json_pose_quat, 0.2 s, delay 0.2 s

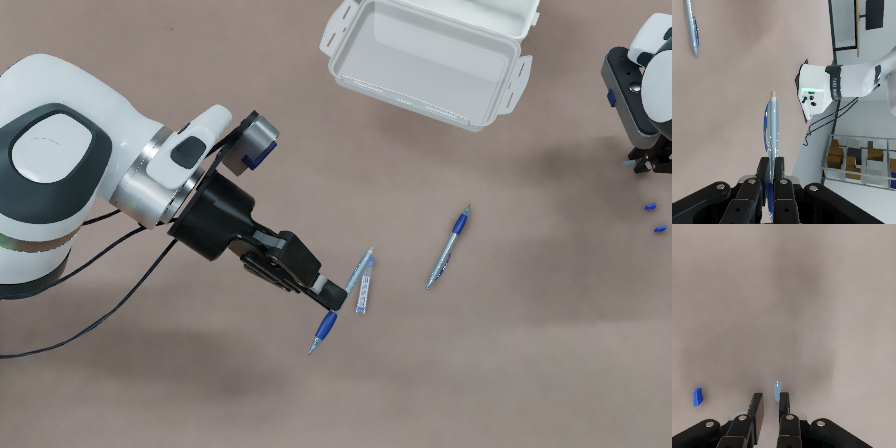R 472 -423 19, 0 0 -100, 99 17 0, 17. L 224 -4 160, -43 -80 -41, -26 -32 91, 8. Camera 0 -3 799, 43 -1 -90, 0 -100 1
{"right": {"position": [0.472, -0.423, 0.019], "rotation": [0.003, -0.644, -0.765, -0.001], "gripper": 0.017}, "left": {"position": [0.224, -0.004, 0.160], "rotation": [0.532, 0.806, -0.235, -0.112], "gripper": 0.008}}

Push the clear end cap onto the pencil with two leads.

{"right": {"position": [0.478, -0.422, 0.013], "rotation": [0.000, -0.642, -0.767, -0.001]}, "left": {"position": [0.224, -0.005, 0.160], "rotation": [0.533, 0.805, -0.235, -0.112], "gripper": 0.005}}
